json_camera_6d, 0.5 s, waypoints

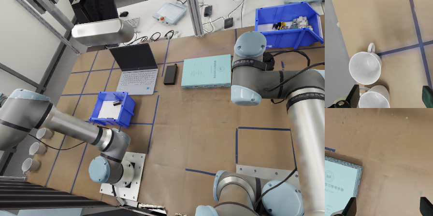R 334 -108 737, 31 21 93, 15 95 -27, 88. L -865 52 1191, 14 35 93, 91 32 -26, 87. Camera 927, -34 -41 -84
{"right": {"position": [0.334, -0.108, 0.737], "rotation": [0.938, -0.219, -0.269, 0.146, 0.953, -0.267], "gripper": 0.088}, "left": {"position": [-0.865, 0.052, 1.191], "rotation": [0.390, -0.879, 0.273, 0.910, 0.323, -0.261], "gripper": 0.087}}

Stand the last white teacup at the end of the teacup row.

{"done": true}
